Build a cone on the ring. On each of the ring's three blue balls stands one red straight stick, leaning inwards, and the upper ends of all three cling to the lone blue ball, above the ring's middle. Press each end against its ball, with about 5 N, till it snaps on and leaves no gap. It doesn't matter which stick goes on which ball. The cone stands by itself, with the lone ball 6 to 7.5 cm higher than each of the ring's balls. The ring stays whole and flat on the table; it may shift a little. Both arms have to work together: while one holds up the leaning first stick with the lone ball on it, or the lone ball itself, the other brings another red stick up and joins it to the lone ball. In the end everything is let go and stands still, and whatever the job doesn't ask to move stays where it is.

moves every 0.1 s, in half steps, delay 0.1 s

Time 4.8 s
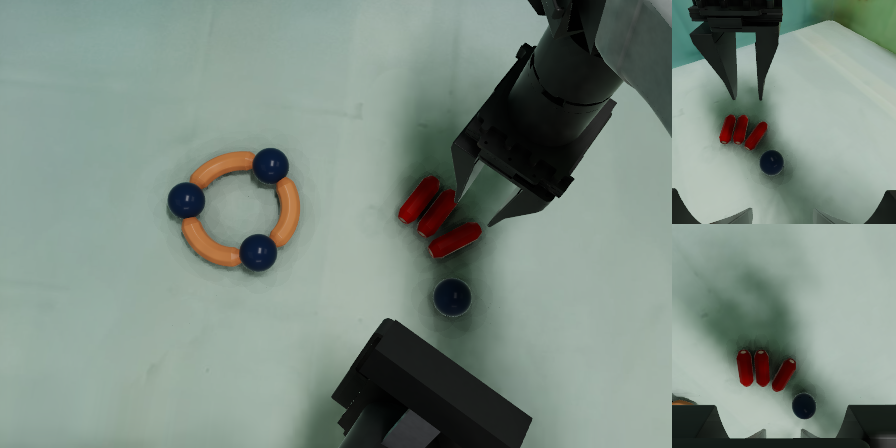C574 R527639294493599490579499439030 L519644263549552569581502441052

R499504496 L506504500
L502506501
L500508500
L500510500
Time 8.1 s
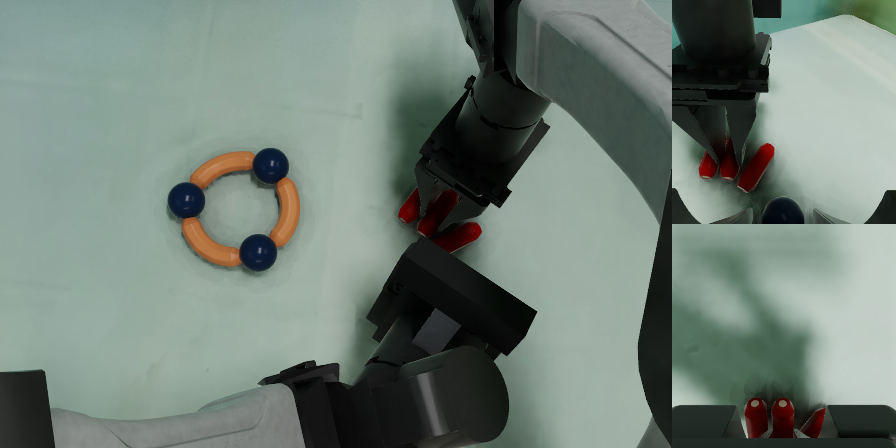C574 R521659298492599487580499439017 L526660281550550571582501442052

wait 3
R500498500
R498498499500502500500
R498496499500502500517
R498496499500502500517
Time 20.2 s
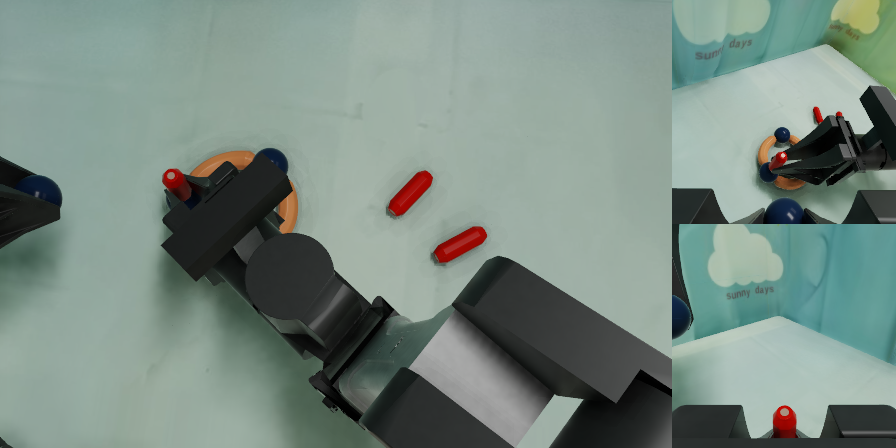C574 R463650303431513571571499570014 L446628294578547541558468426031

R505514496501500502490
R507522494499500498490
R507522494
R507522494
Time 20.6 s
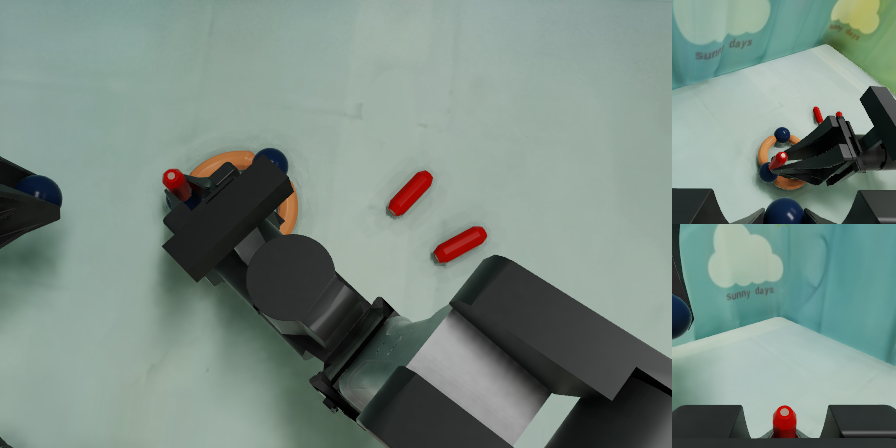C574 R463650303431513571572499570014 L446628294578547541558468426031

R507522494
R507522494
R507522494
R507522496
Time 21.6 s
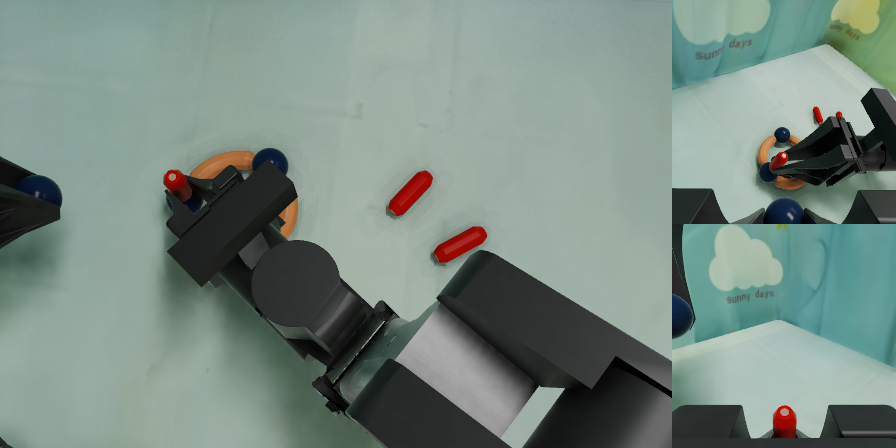C574 R463650303431510571572500570014 L446628294578547541558468426031

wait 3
R502506499
R503510497498500499490
R505516496497500497490
R507522494494500493490
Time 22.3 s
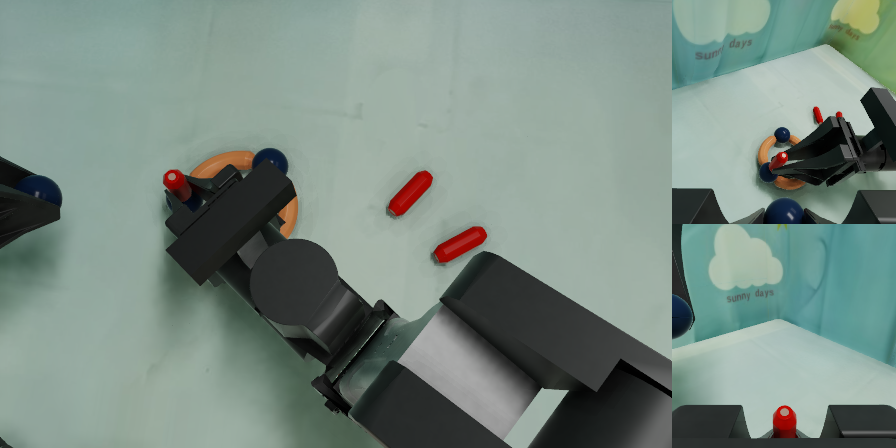C574 R463650302431510571572500570014 L446628294578547541558468426031

R507522494494500493490
R505522495494500493490
R505524495494500493490
R505524495494500493490
R505524495494500493490
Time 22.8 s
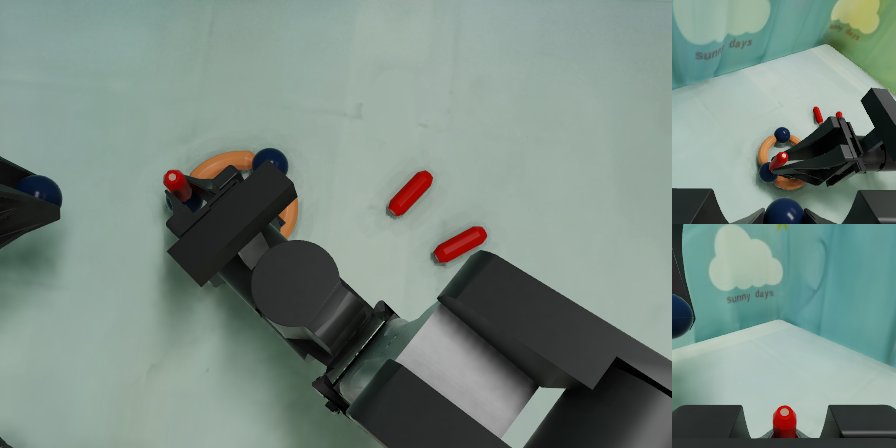C574 R463650302431510571572500570014 L446628294578547541558468426031

R505524495494500493490
R505522496493500491490
R503520497493500491490
R500512500493500491490
R496502501494500493490
R498504501494500493490
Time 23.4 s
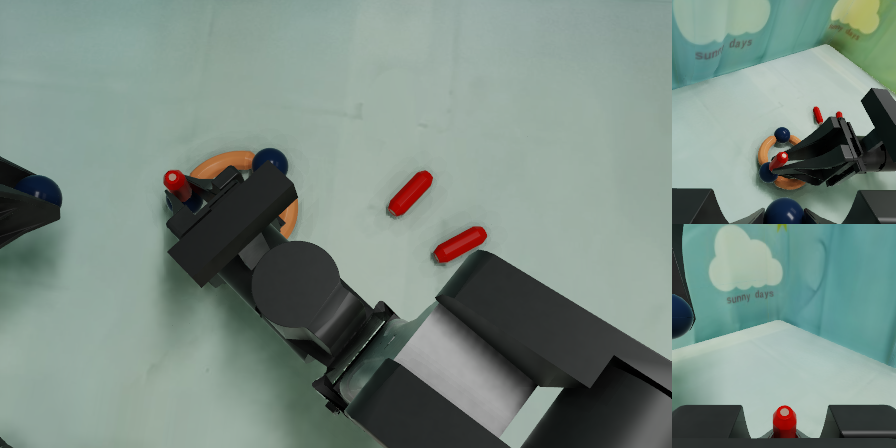C574 R463650303431510571572500570014 L446628294578547541558468426031

R498504501496500495490
R498504501
hold
R498504501
R498504501
hold
R498504501
R498504501
R498504501
R498504501
R498504501
hold
R502506499498500499490
R506508498500500500490
R508518498497500497490
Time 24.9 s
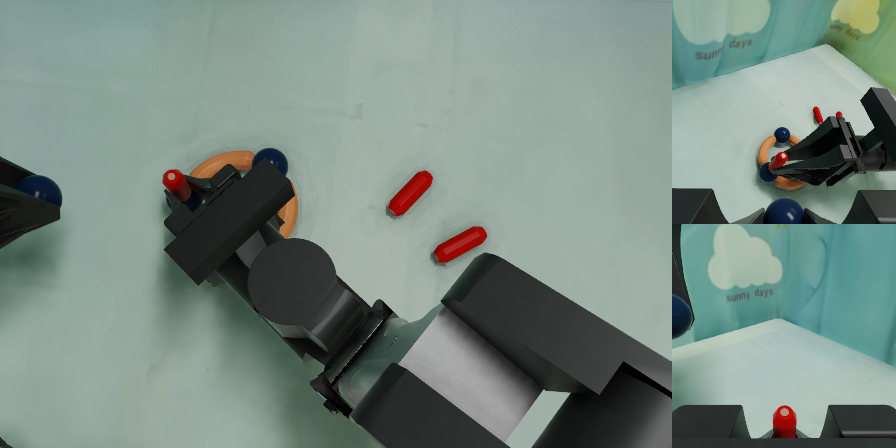C574 R463650303431511571572499570014 L446628294578547541558468426031

R510524497495500495490
R508524498494500493490
R508522498494500493490
R508524498494500493490
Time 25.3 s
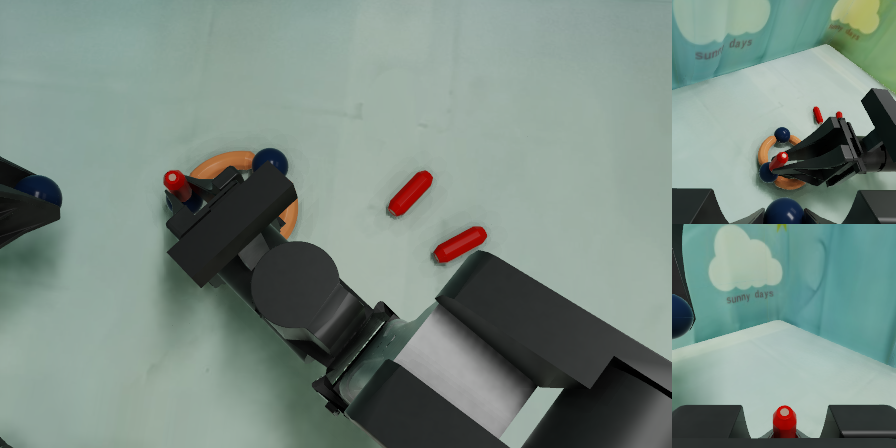C574 R463650302431510571572500570014 L446628294578547541558468426031

R508524498494500493490
R508524498494500493490
R508524500494500493490
R508522500493500491490
R506520500493500490490
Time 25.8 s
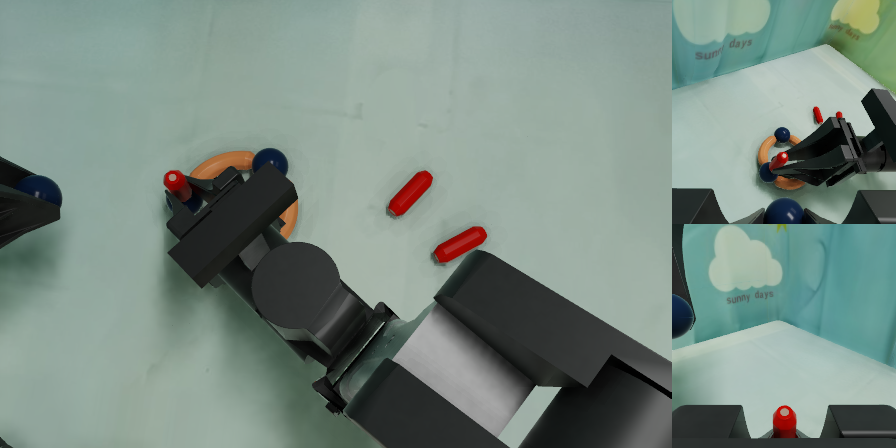C574 R463650302431510572572500570014 L446628294578547541558468426031

R503512503493500491490
R500504506494500493490
R502504506494500493490
R501504504495500495490
R501504504496500495490
R501504504
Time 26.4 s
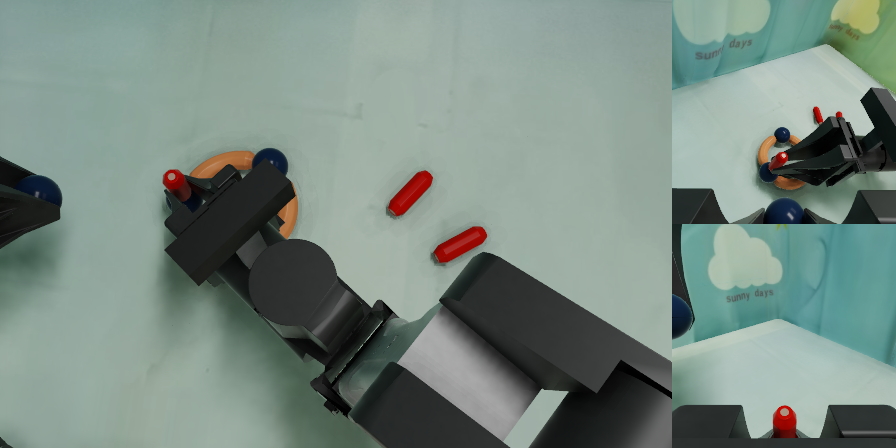C574 R463650303431511571572499570014 L446628294578547541558468426031

R501504504
R501504504
R501504504
R501504504
R501504504
R501504504
R501504504
R501504504
R501504504
R502506501
R503510497498500499490
R505516496497500497490
R507524494494500493490
R505522495494500493490
R505524495494500493490
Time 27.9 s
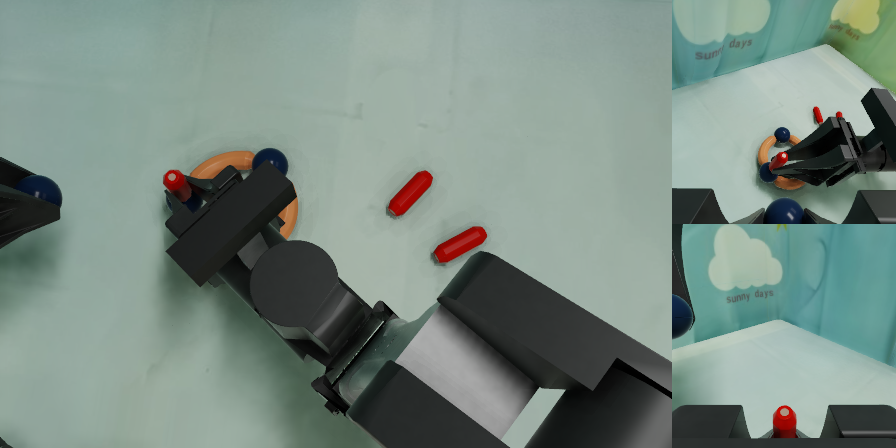C574 R463650302431510571572499570014 L446628294578547541558468426031

R505524495494500493490
R505524495494498493490
R505524495494498493490
R505524495494500493490
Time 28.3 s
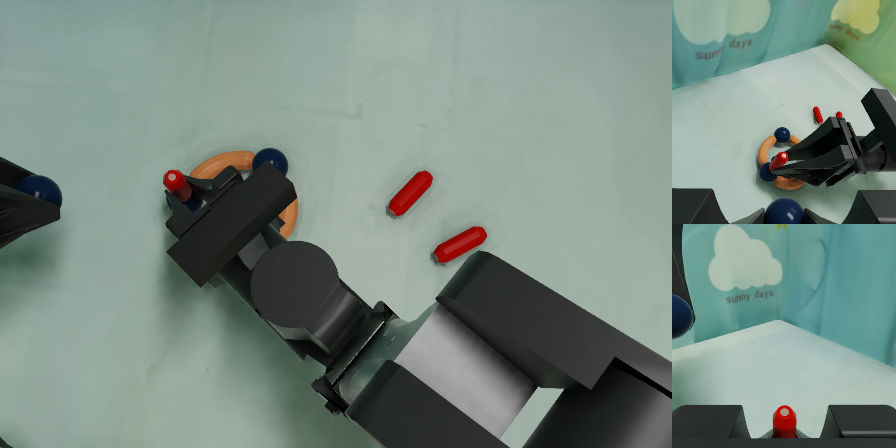C574 R463650302431510571572500570014 L446628294578547541558468426031

R503522497493500491490
R504520499493500490490
R500512500493500491490
R496504501494500493490
R496504501494500493490
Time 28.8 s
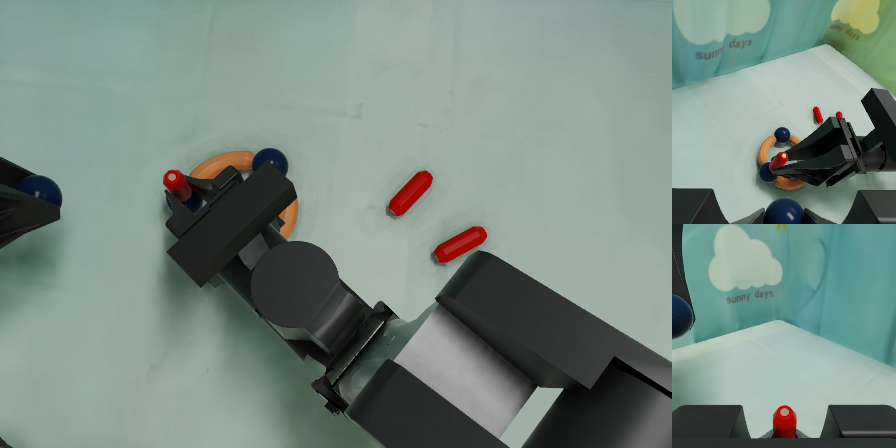C574 R463650303431510571572500570014 L446628294578547541558468426031

R496504501496498495490
R498504501496498495490
R498504501
R498504501
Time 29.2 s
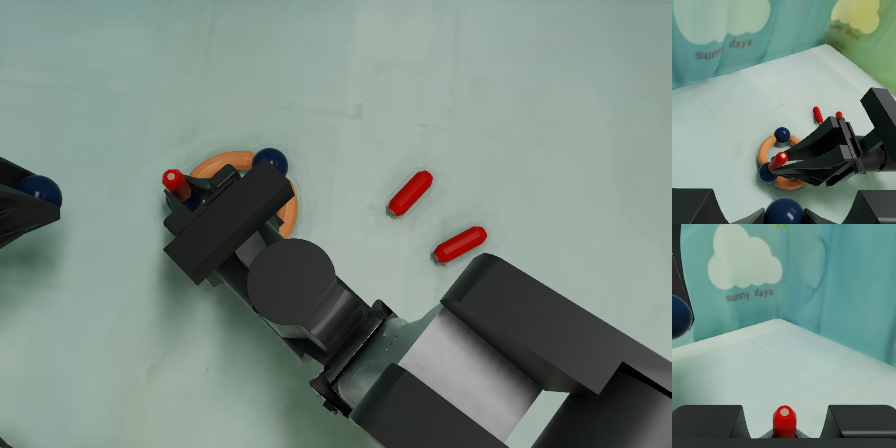C574 R463650303431511572572499569014 L446628294578547541558468426031

R499504502
R499504502
R499504502
R499504502
R499504502
R499504502
R498504501
R499504502
R502506499498500499490
R504508499
R506516498
R507524496496500495490
R507522496496500493490
R508522498494500493490
R507524496494500493490
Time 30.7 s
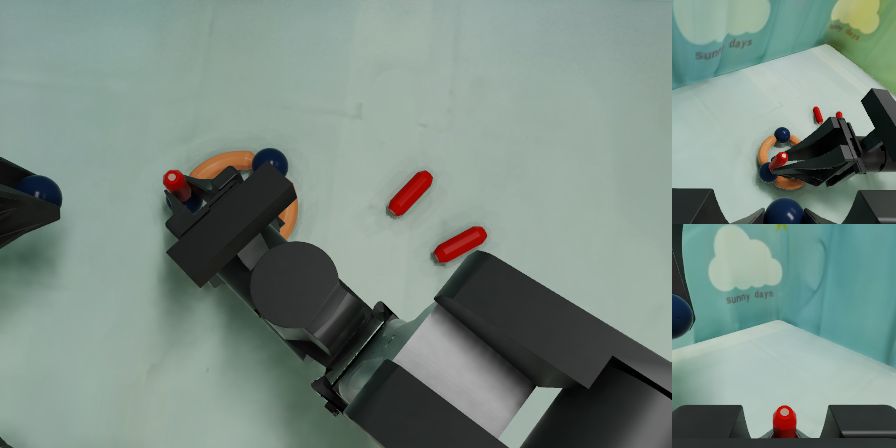C574 R463650302431510572572500569014 L446628294578547541558468426031

R505524496494500493490
R507524496494500493490
R505524496493500491490
R504522499493500491490
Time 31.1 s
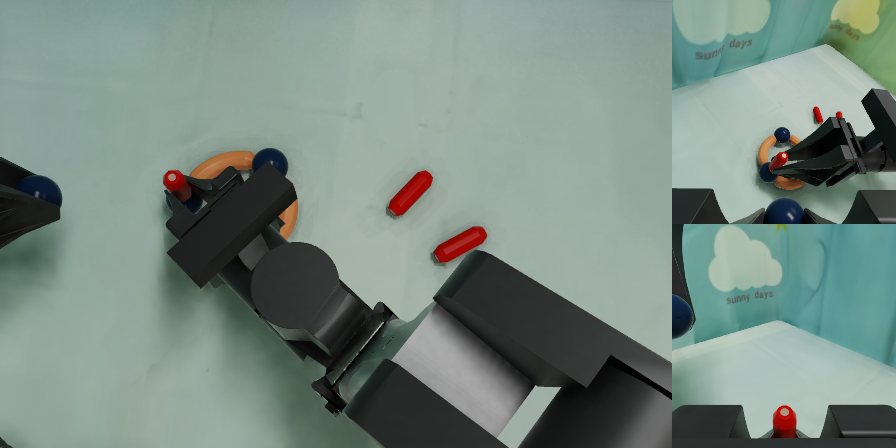C574 R463650302431510572572500569014 L446628294578547541558468426031

R502518499493500490490
R501510502493500491490
R497504503494500493490
R497504503494498493490
R499504502495500495490
R499504502496500495490
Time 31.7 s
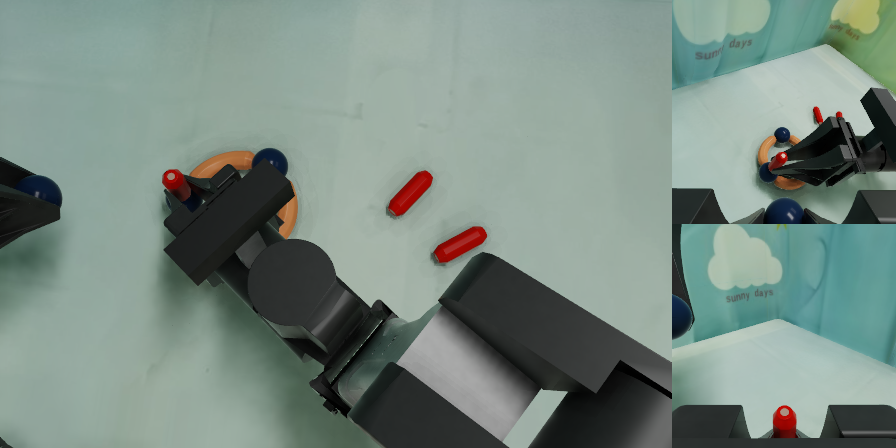C574 R463650303431511572572499569014 L446628294578547541558468426031

R499504502
R499504502
R499504502
R499504502
R499504502
R499504502
R499504502
R499504502
R499504502
R499504502
R497494505497500497490 L501500504502498501490
R494484508499500498490 L500502506
R495480510 L506502513
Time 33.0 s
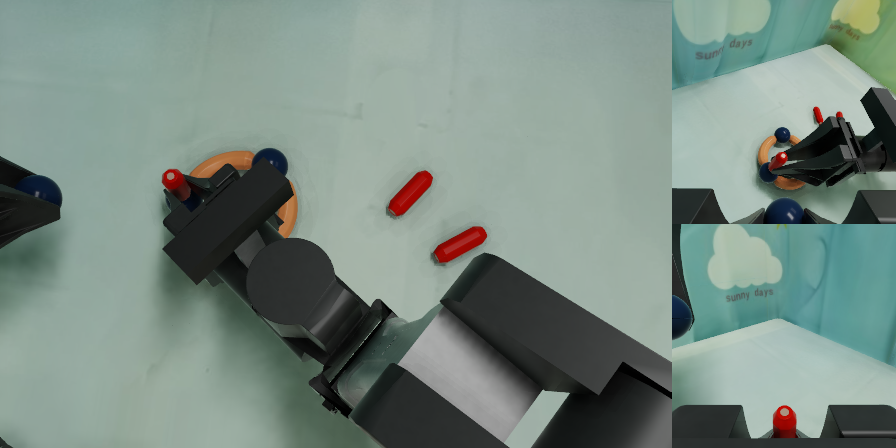C574 R463650303431512571572499569014 L446628294578547542559468426031

R495478510501500502490 L509500518
R494478508 L518500520
R495478510 L521500521504498501490
R495478510 L522502519
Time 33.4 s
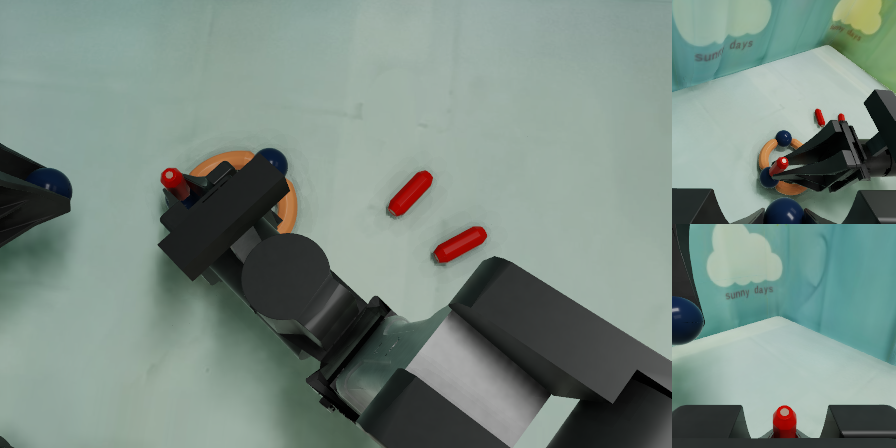C574 R463650303431513571572499569014 L448628296578546542558468425031

R495478510 L523500521
R495478510 L523500521
R496478509 L523500523502498501490
R496478509 L523500523
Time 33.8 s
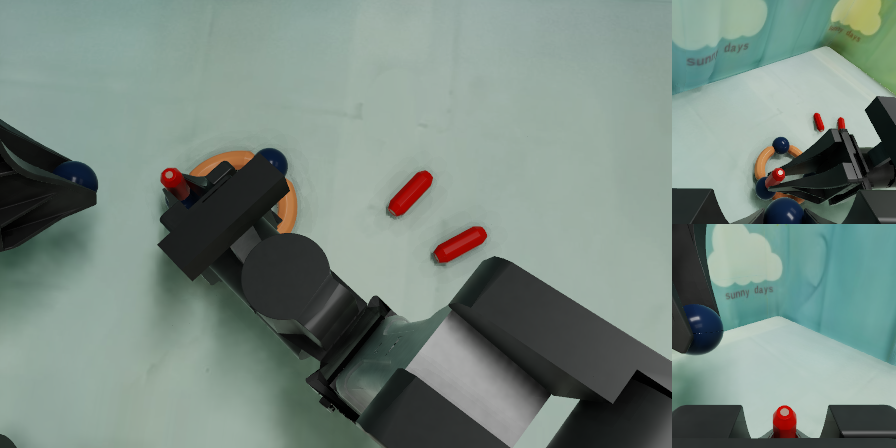C574 R463650303431513571572499569014 L453629297579546541558469425031

R496478509 L523502523
R496478509 L523502521
R496480507 L523500521504498501490
R495478505505500505490 L523498523
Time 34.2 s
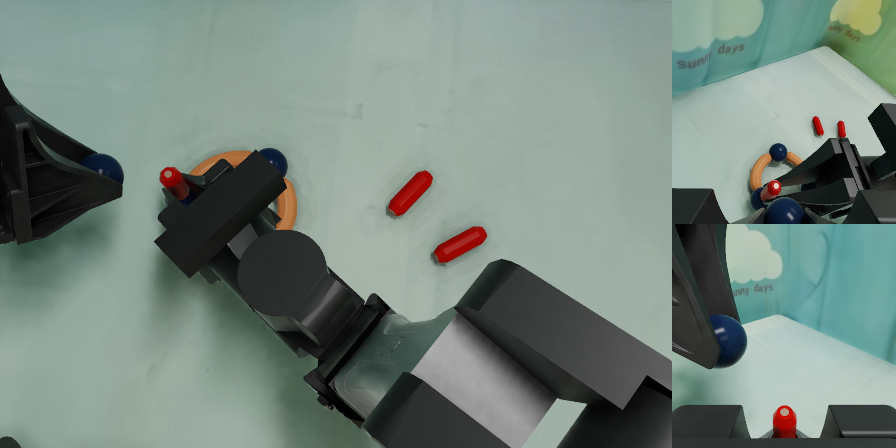C574 R463650303431515571572499570014 L457630299579546541557468425031

R495478505505500505490 L523498523
R497482503506500507490 L525500522
R496484501507500509490 L524500520
R498488501506500507490 L524498520502498501490
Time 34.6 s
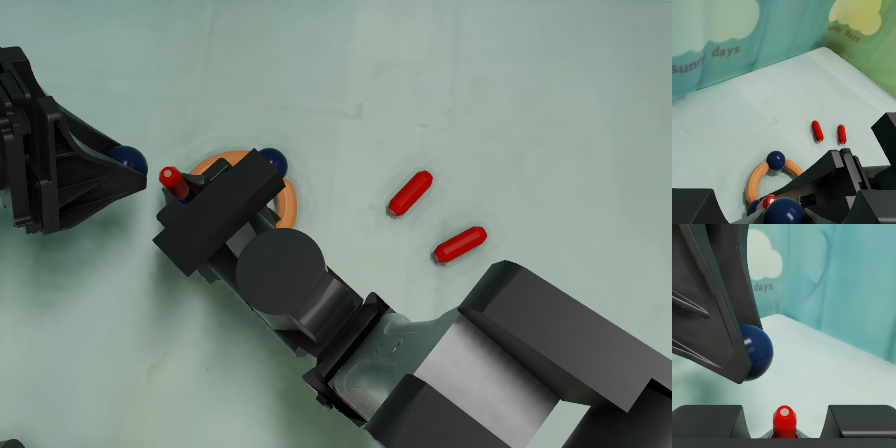C574 R463650303431515571572499570014 L461631301579546540557468424031

R498492501505500505490 L522498519
R498492501505500505490 L518500518
R499492502505500505490 L515504516504498501490
R501492502505500505490 L510512514
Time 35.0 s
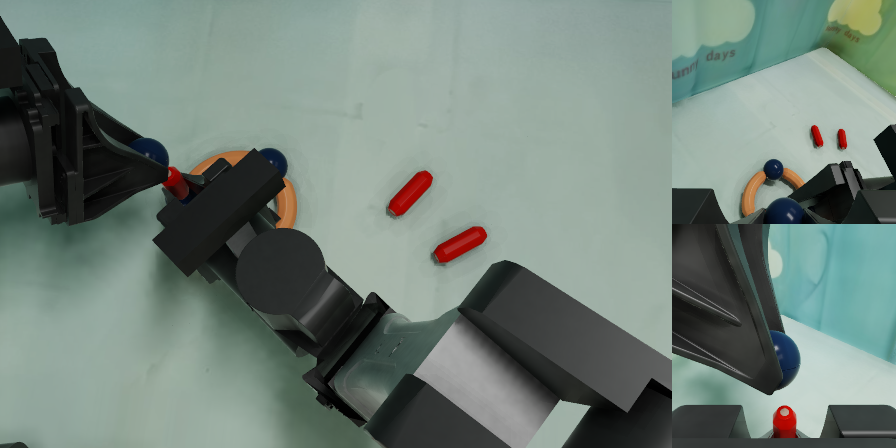C574 R463650303431515571572499570014 L465631303579546540556469423031

R501492502505500505490 L508518512
R498490501506500507490 L507520509500500500490
R498488501507500509490 L505522505498500499490
R500494500506500507490 L505516503
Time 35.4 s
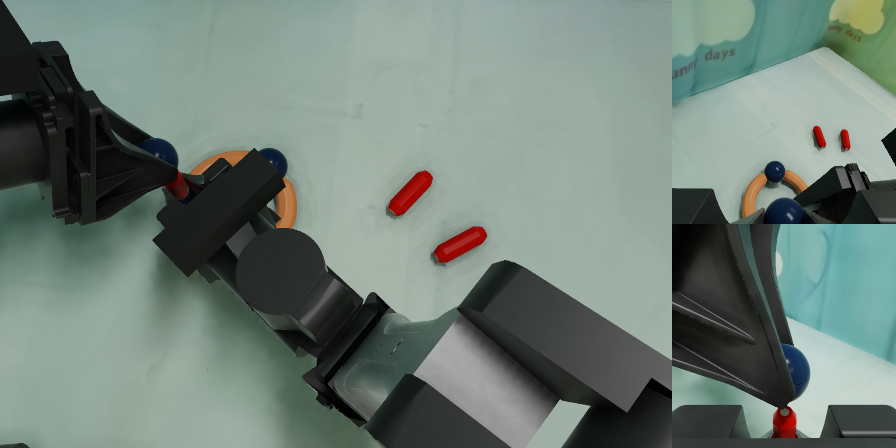C574 R463650303431515571572499570014 L466634303579546540556470423031

R501500498504500505490 L504510501
L502504501
L503504503
L502504501
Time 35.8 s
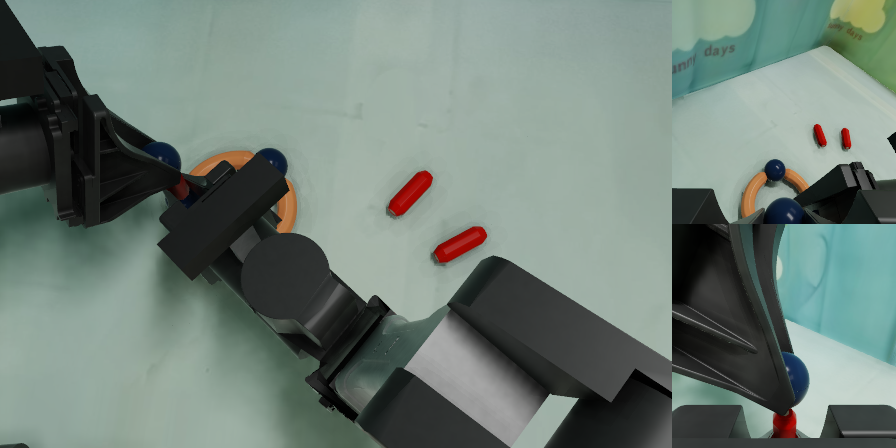C574 R463650303431513571572499569014 L466635303579546540556469423031

L502504501
L502504501
hold
hold
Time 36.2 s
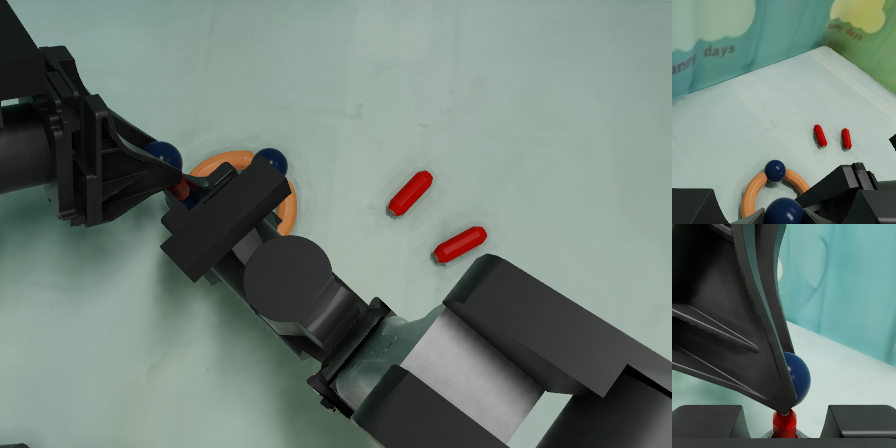C574 R463650303431512571572499569014 L466635303579546540556469423031

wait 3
L500500500
L499500502
hold
L497502503502500499490
